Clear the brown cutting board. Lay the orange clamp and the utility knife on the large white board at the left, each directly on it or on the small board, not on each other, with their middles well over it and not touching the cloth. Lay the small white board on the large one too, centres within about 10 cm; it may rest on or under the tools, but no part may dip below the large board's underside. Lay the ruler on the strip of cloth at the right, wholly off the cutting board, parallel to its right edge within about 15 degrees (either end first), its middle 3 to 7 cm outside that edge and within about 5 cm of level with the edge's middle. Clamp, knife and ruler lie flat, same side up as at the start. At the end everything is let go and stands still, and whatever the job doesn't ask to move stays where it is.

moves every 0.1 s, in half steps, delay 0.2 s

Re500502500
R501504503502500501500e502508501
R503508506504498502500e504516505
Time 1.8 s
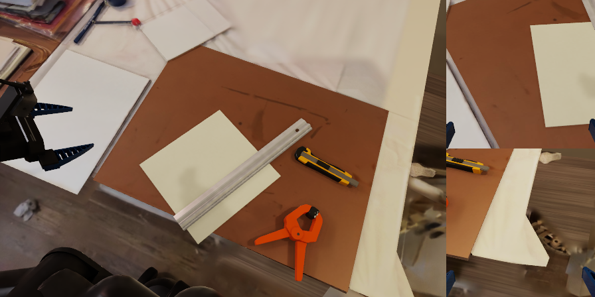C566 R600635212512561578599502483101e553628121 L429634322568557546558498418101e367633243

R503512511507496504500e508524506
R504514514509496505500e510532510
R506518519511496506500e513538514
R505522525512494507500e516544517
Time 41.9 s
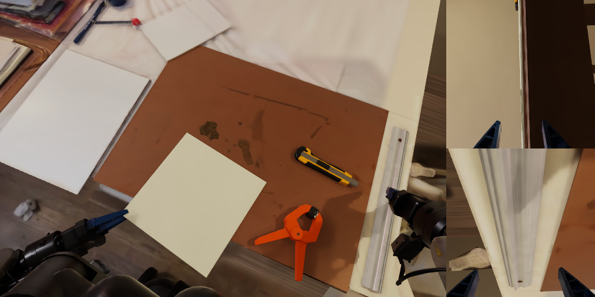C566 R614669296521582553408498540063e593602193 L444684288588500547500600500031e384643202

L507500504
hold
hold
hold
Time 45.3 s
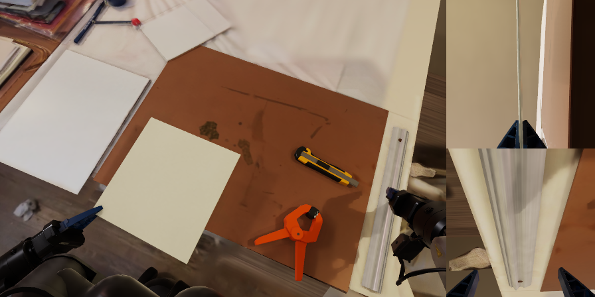C566 R614669296521582553408498540063e593602193 L426674291578491562511599502002e386638198

L277514560503438504499e487520525
L296504538504444502499e489518521
L336496519505456503499e491514518
L400494508504474502499e493508512
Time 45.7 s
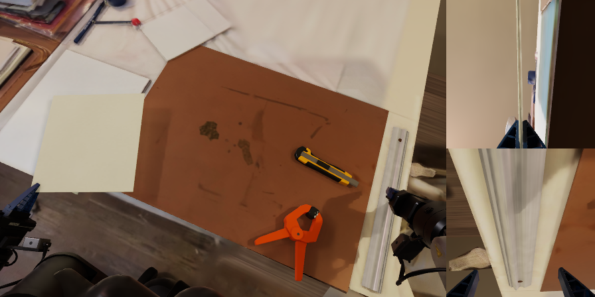C566 R614669296521582553408498540063e593602193 L381678305543491590508599506002e384642202

L462498502502490501499e497504505
L492498502
hold
hold
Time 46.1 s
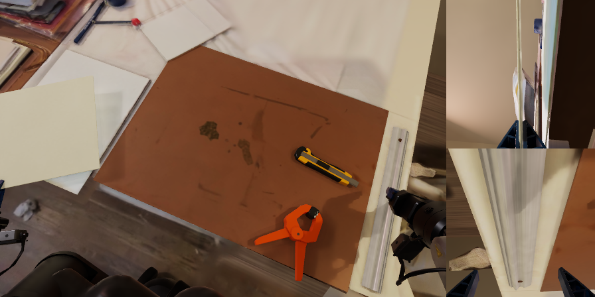C566 R614669296521582553408498540063e593602193 L363678306528489595506599509002e383644204

hold
L500504504497502501499
L501508507496500503499
L503510506495500504499
L507508504
L505508503495502502499
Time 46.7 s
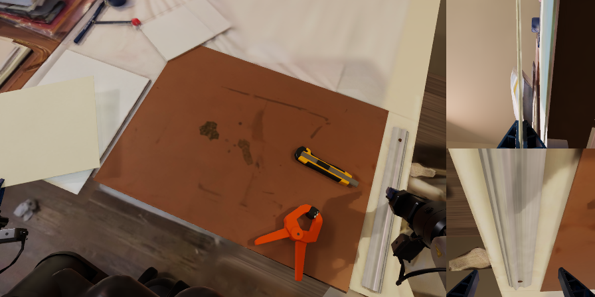C566 R614669296521582553408498540063e593602193 L363678308528491596505600508002e382643205

L504508505
L504506505496500503499e504504497
L503508504
L503504504499500502499
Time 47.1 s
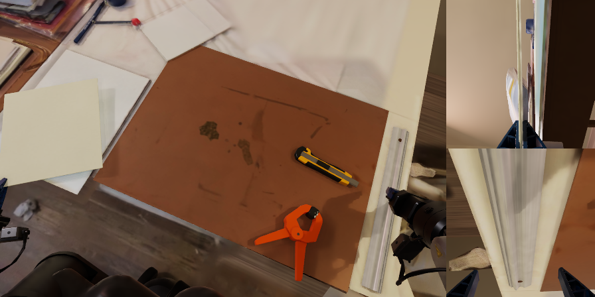C566 R614669296521582553408498540063e593602193 L363680308528494596503600505002e382643205

L501504503
L503504504496500503499
L503506504
L505506503496502503499
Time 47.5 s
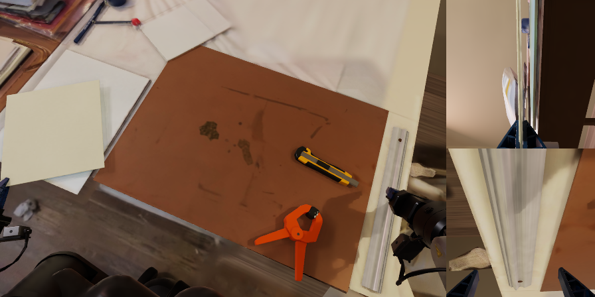C566 R614669296521582553408498540063e593602193 L363681309528496596502600503002e382643204

L503508504
L504508505496502503499
L504506502
hold
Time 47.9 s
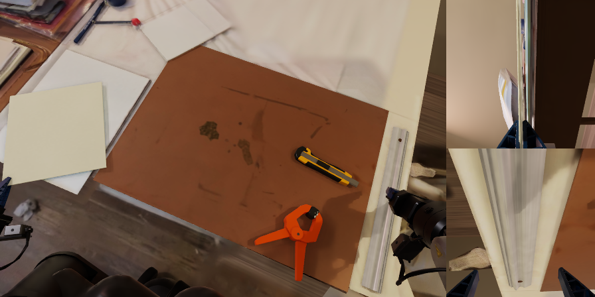C566 R614669296521582553408498540063e593602193 L364682310528499596501600501002e382643205

Le505506496
Le505506496
hold
hold
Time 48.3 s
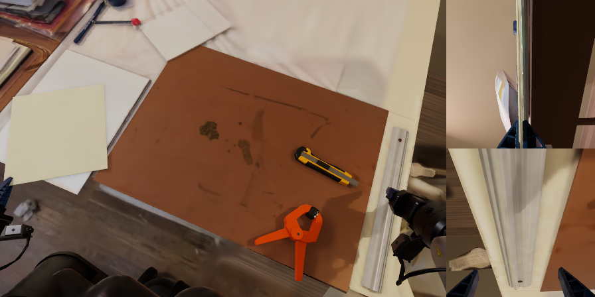C566 R614669296521582553408498540063e593602193 L364683310529500596500600500002e382643205

L500500500500500500531
L500500500500500500531
L500500500500500500520
hold
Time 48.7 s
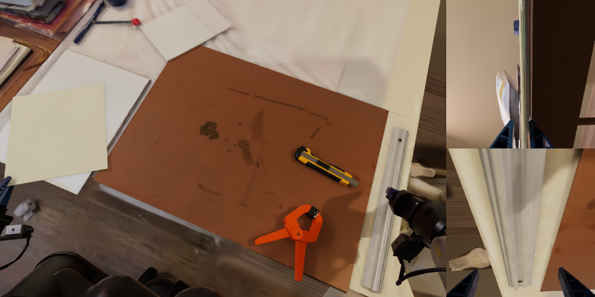C566 R614669296521582553408498540063e593602193 L364683310529500596500600500020e382643204

hold
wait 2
L497500489
L493500478
L488502471
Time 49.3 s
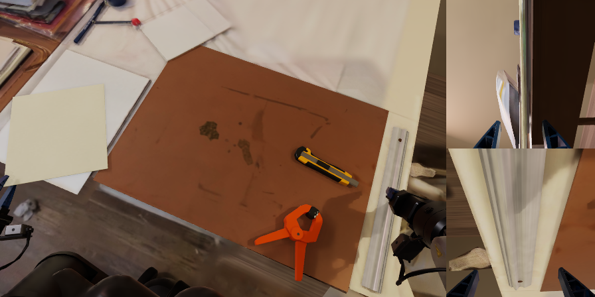C566 R614669296521582553408498540063e593602193 L364682310529499596500600500031e382643204

L490504472
L494504481
L495494484
L494484481
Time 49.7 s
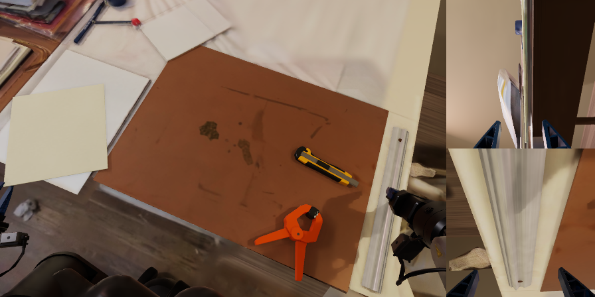C566 R614669296521582553408498540063e593602193 L363682305529499596500600501031e383642203

L493478480
L492478482
L494482486
L497478489
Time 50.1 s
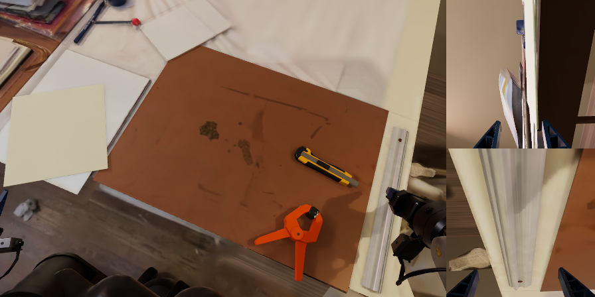C566 R614669296521582553408498540063e593602193 L362679302529500596500600500031e384639201

L498472492
L496470491
L497484494
L499494497
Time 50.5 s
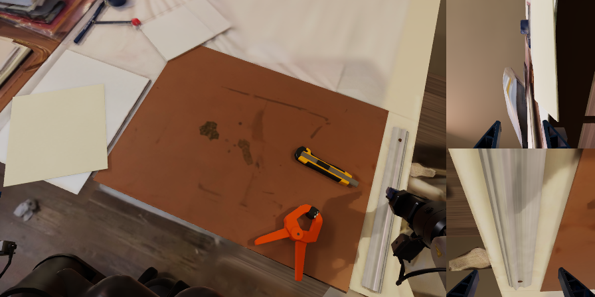C566 R614669296521582553408498540063e593602193 L361675300529500596500600500031e384636199

L500498500
hold
hold
hold
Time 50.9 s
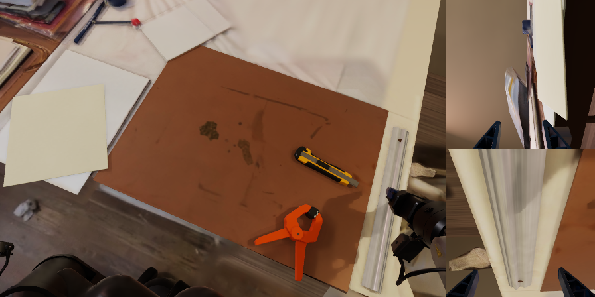C566 R614669296521582553408498540063e593602193 L361673299529500596500600500031e384635199

L507492508502504501500e496500503
L537468533505518503500e487498516
L583434565510538507500e473498533
L624406582515556515500e463496548
L658390578518568521500e456494565
L683386562519574528500e453490575
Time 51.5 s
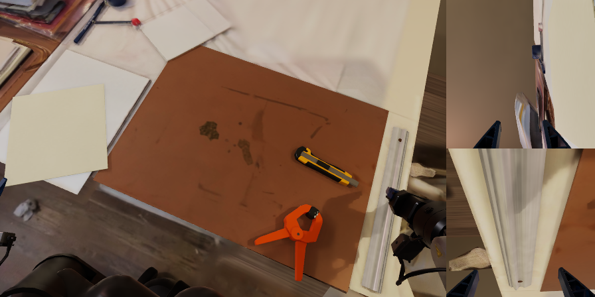C566 R614669296521582553408498540063e593602193 L373664308546497588497600505031e381634203

L693392533519578537500e456486581
L691406503520576547500e462484588
L677426479523570555500e469480588
L653446464524560556500e474478586
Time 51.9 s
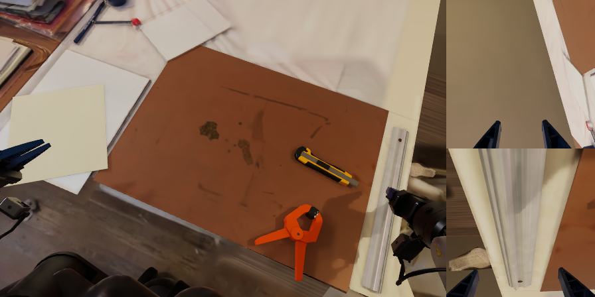C566 R614669296521582553408498540063e593602193 L410642318585505552481596522031e372632219

L623464461527548555500e482476579
L594476464529538552500e489476571
L568484471528528545500e493478560
L544490481523520533500e497482544
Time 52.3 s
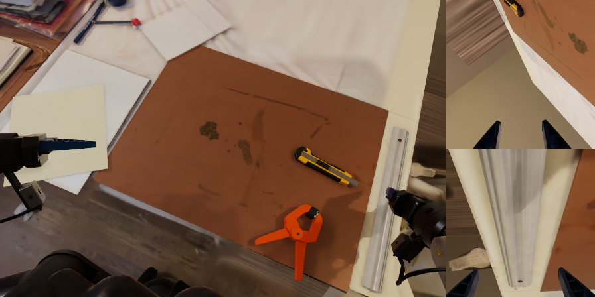C566 R614669296521582553408498540063e593602193 L440632312591536519459578548031e367628235

L525496488515512519500e499488527
L509500496505504507500e500496509
hold
hold
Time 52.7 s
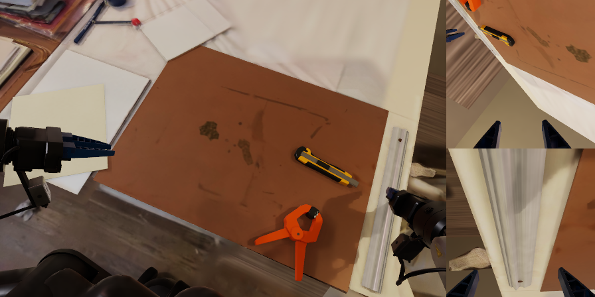C566 R614669296521582553408498540063e593602193 L448630308584552514452561563031e366624243

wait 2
L502500501e499500502
L502500505497498496500e501506503
L501500512493494492500e502514505
L499498518489490487500e502522510
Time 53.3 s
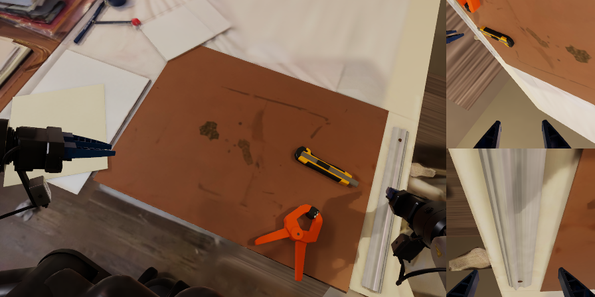C566 R614669296521582553408498540063e593602193 L448631308584552514452561563031e366625244

L498498524484490483500e502530513
L500500530481490481500e504534518
L503502533478488477500e505540521
L505502537473486474500e508548523
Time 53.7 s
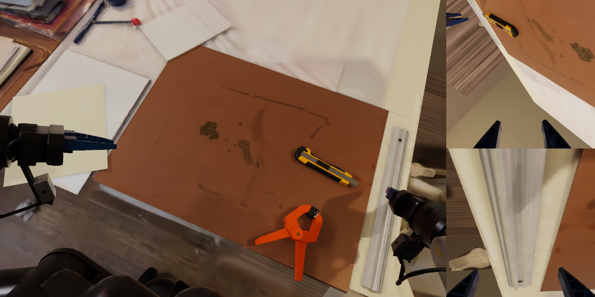C566 R614669296521582553408498540063e593602193 L448631312588545514455572553031e367630246

L510506541468488471500e512552529
L518510543466490470500e517554536
L526516545461492470500e521556541
L535518544458494468500e526556545
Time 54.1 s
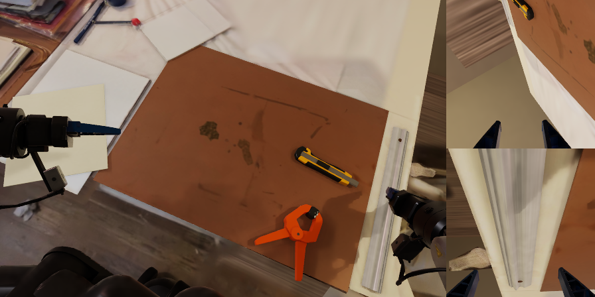C566 R614669296521582553408498540063e593602193 L450632320594531514466588532031e369639252

L544522544454496471500e533556549
L557528542451502474500e538552557
L572528539450506475500e546550563
L586530535448508479500e552546564
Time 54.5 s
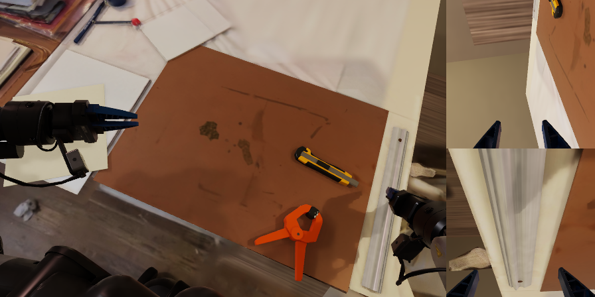C566 R614669296521582553408498540063e593602193 L458636329598515511485599498031e375650262

L599530526447512481500e558540565
L611532517446516487500e565534569
L623532507446518494500e571526570
L632528496449520498500e576516570
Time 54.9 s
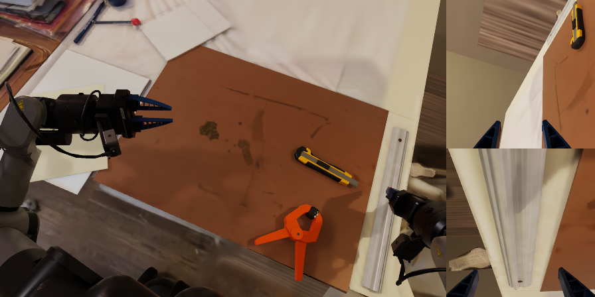C566 R614669296521582553408498540063e593602193 L477643336600503500497591460031e386658276

L637528482451522503500e579508568
L640530471453524511500e584500568
L639530461457524516500e586490564
L636530453464522521500e587480558
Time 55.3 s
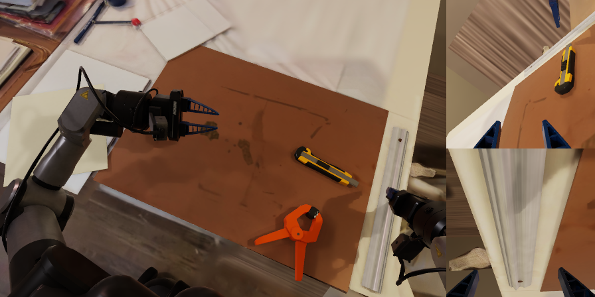C566 R614669296521582553408498540063e593602193 L504650334599502485488569428031e401661290

L629532446468520526500e587472554
L619532443473518529500e585466548
L607536444478516533500e586458542
L595538449483512536500e583452536
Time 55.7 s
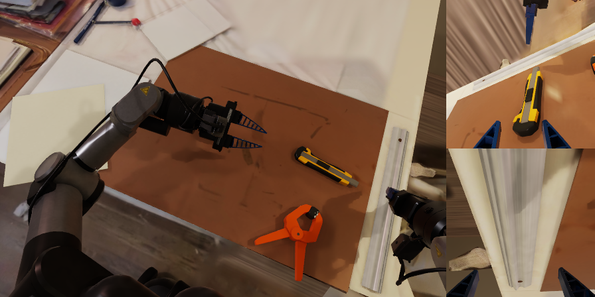C566 R614669296521582553408498540063e593602193 L531657324594512469467542416031e419657302

L583538456489508537500e577448530
L570538463494504536500e572446523
L560538473499500536500e568446516
L549536485502498535500e564444512
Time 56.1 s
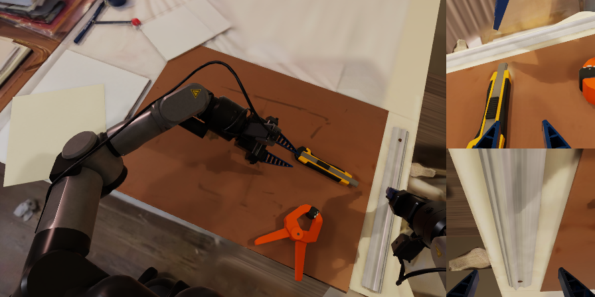C566 R614669296521582553408498540063e593602193 L550665315586532460452520414031e435647309

L541530495506496531500e558444506
L533526506508492527500e551446502
L526520511509490525500e543450500
L519516519510488524500e538454498
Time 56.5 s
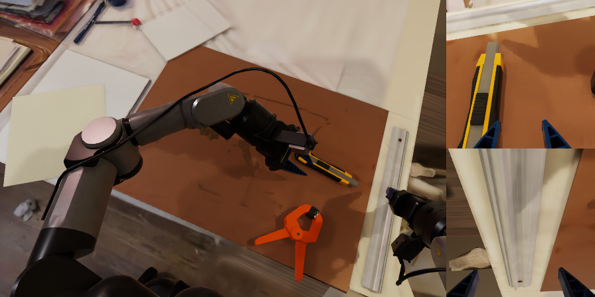C566 R614669296521582553408498540063e593602193 L559672312577552463452509413031e447636311

L517510523513490518500e534458496
L512506525512490516500e528462495
L510502524509490512500e523468494
L507500520509492509500e519476494
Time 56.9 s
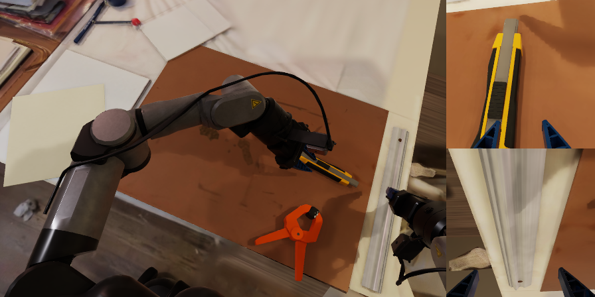C566 R614669296521582553408498540063e593602193 L563675317570566473458508410031e454627311

L504500514505494507500e514484496
L503500506e508490498
Le504496497
hold
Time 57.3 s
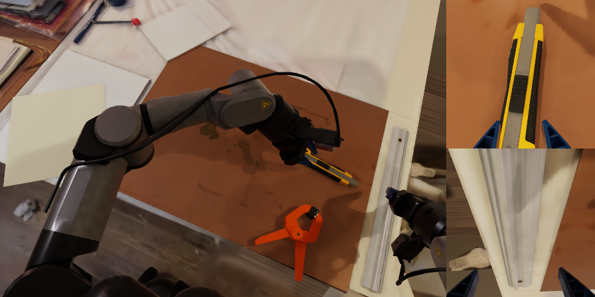C566 R614669296521582553408498540063e593602193 L564675321567571481463510408031e458622310

hold
hold
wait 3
L508506498500500500521
L514510496500502500521
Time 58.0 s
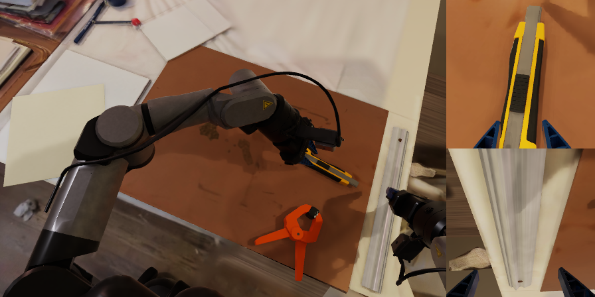C566 R614669296521582553408498540063e593602193 L564675321567572481463510408031e458621309

L512512495502502501511
L506508497
L505508498
L507510499
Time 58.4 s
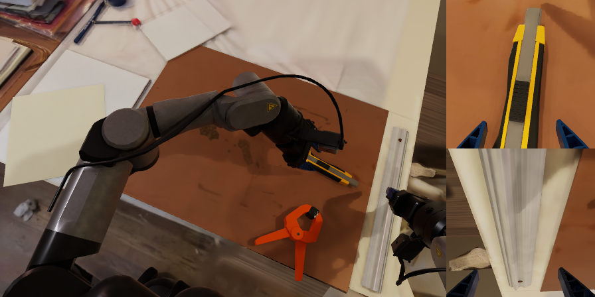C566 R614669296521582553408498540063e593602193 L566677320567572480462510408052e461622309

L508512498
L507510499
L505510498
L505510498
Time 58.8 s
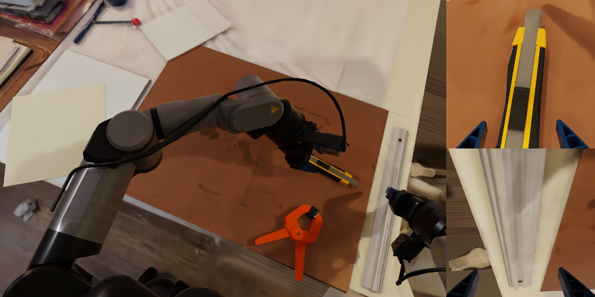C566 R614669296521582553408498540063e593602193 L568678319567572481462511408052e462623308

L505510498
L504508500
L504508502
L504508502
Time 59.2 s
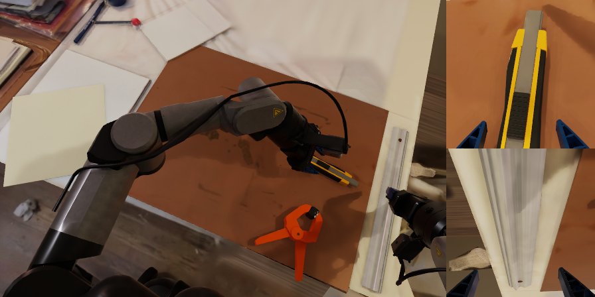C566 R614669296521582553408498540063e593602193 L569679319567572480462510408052e464624307

L503506499
L501506498
L503508499
L503510499
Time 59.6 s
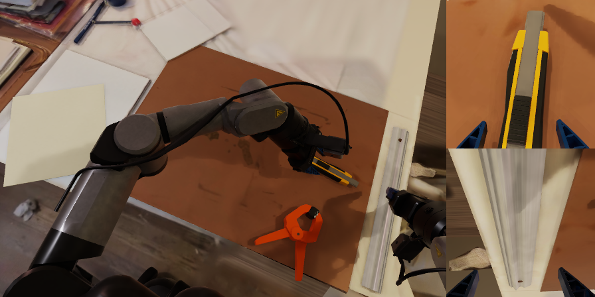C566 R614669296521582553408498540063e593602193 L570680319567572481462511408052e465625307

L504508500
L504508500
L503508499
L503508499
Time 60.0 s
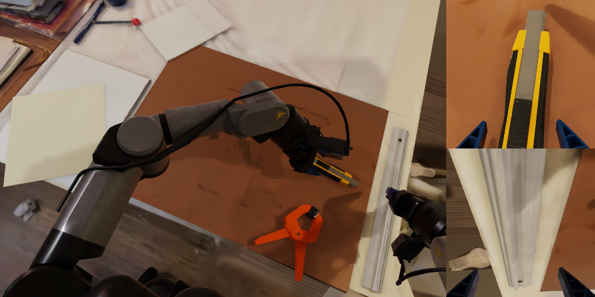C566 R614669296521582553408498540063e593602193 L571682318567572481462510408052e466625306

L502506501
hold
hold
hold
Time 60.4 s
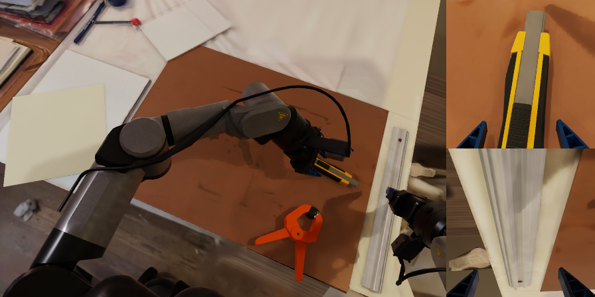C566 R614669296521582553408498540063e593602193 L572682318567572481462510408052e467626306

hold
L499502502500500500460
L500502500500500500460
L498500499500500500463
L498500499500500500464
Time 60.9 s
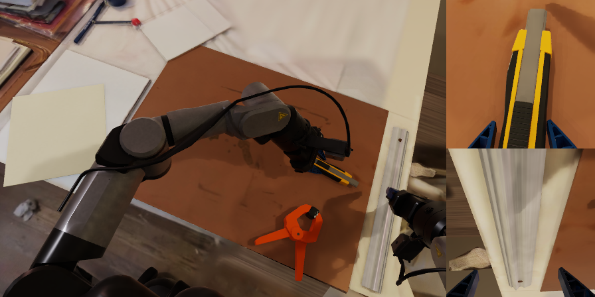C566 R614669296521582553408498540063e593602193 L572683318567572481462511408037e467626306

L500500500500500500464
L500500500500500500464
L497488501
L495476497
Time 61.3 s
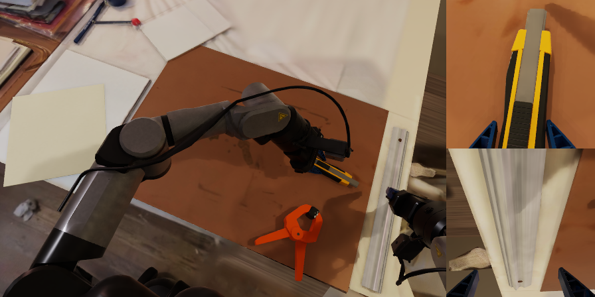C566 R614669296521582553408498540063e593602193 L572683318567572481462511408037e467626306

L496472500
L492474498
L487474495
L492482498
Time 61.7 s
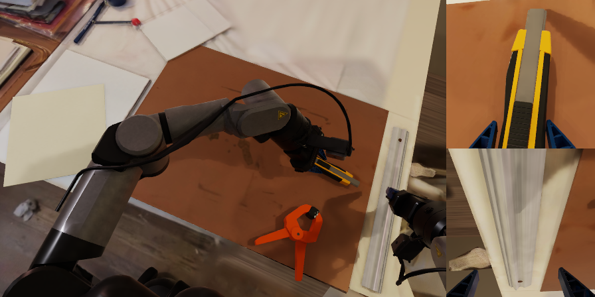C566 R614669296521582553408498540063e593602193 L571679318566572480462510408037e466624307

L499492502
hold
hold
hold
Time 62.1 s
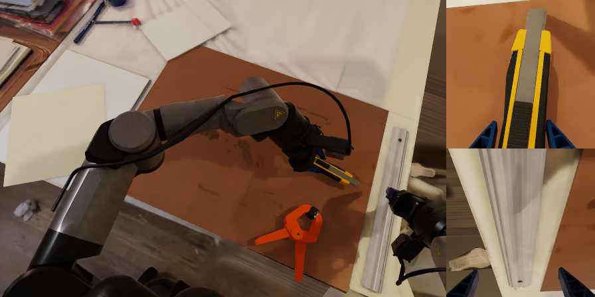C566 R614669296521582553408498540063e593602193 L569677317566572480462510408037e463622308

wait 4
L496500507e495500502
L484500525502494501490e486496506
L466500554504486502490e471492512
L448502581505480503490e457488516
L428502600506474506490e446484516
L408502616508470506490e434480517
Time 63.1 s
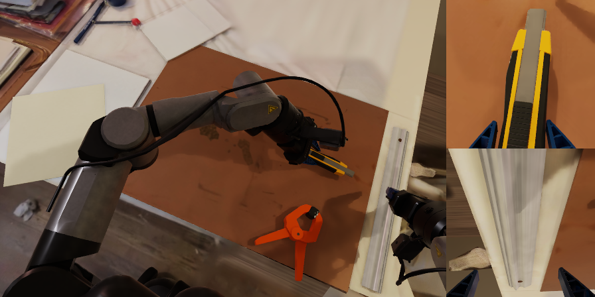C566 R614669296521582553408498540063e593602193 L565676325567573486468512406037e459621309

L389500627508466506490e422476515
L365500634508462506490e410474511
L344498634508458506490e401472503
L324498630508454506490e394470495
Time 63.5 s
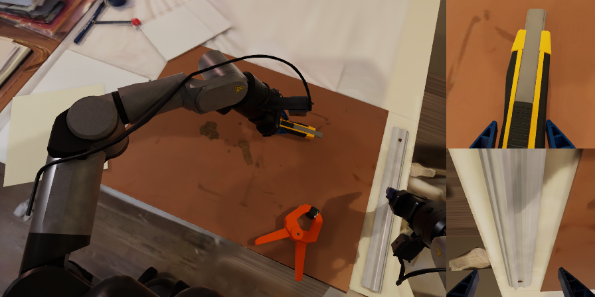C566 R614669296521582553408498540063e593602193 L545676350565576506490516402036e444616312

L307496619506452506490e388470485
L289496605504450505490e387470473
L276496587504450505490e387470462
L269496567504448502490e389470449
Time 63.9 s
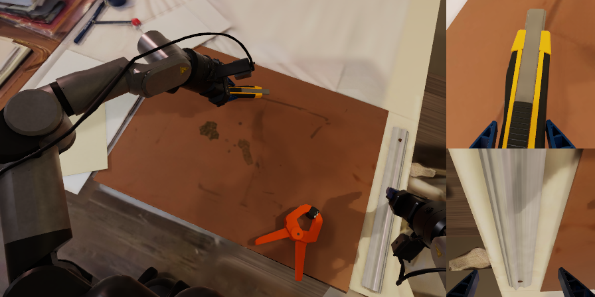C566 R614669296521582553408498540063e593602193 L507674376556577531523521405036e422610310

L267496545502448501490e394472439
L270496522501450498490e401476431
L279496502500450496490e408480421
L287502483500450496490e418482415
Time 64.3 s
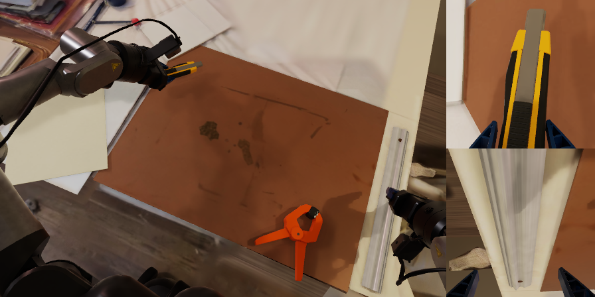C566 R614669296521582553408498540063e593602193 L459673389540576551557523421036e399604299

L302504467501454494490e429484412
L323504453499458493490e440488413
L343504445498458490490e451494414
L366502444501464489490e459496419
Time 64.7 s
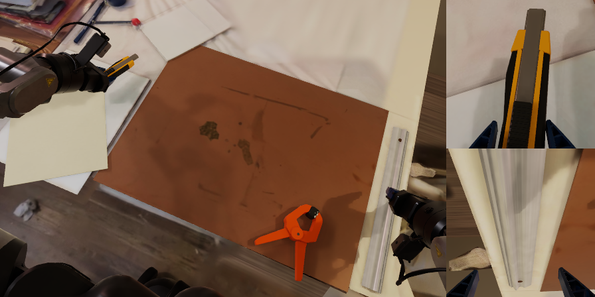C566 R614669296521582553408498540063e593602193 L416672384523574563582520446036e382600282

L385506443500468491490e469496427
L408506448500472491490e477498438
L431506456501480494490e484498449
L450506466500484496490e490498463
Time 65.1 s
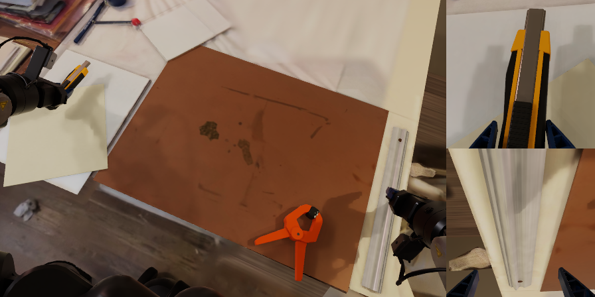C566 R614669296521582553408498540063e593602193 L389673373511573568594513470036e374599266

L470504479499492497490e495500479
L489502492e498500492
L496500498
hold
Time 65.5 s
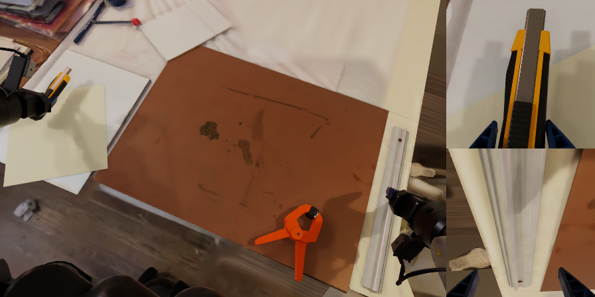C566 R614669296521582553408498540063e593602193 L381674367507572569597511478036e372599259

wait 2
L497506501
L497510501
L498514499
L502512501e509482512
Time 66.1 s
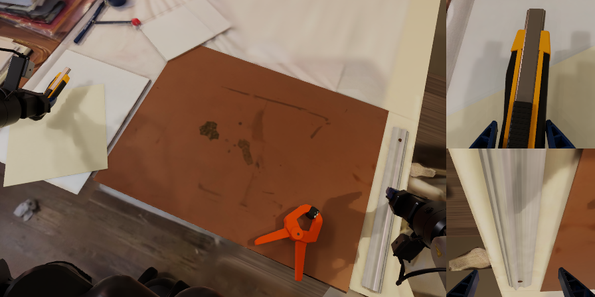C566 R614669296521582553408498540063e593602193 L380674367507572569597510479036e372598259

L500510500e513478514
L499512497
L500510500
L502510501
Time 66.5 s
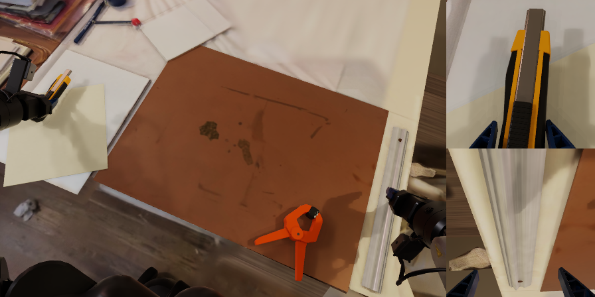C566 R614669296521582553408498540063e593602193 L380676367507572569597511479036e374596260

L500512500
L500510500e509486512
L502508501e511484513
L498510499
